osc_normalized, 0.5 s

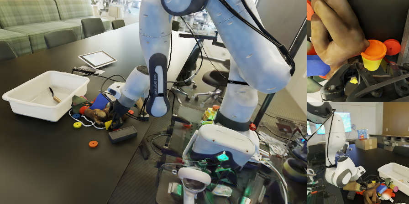R 506 25 28, 42 5 -91, -62 75 -24, 43. Camera 182 641 604, 17 -83 -52, -95 -28 14

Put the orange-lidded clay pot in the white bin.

[0.000, -0.004, 0.000, 0.000, 0.000, 0.000, 0.93]
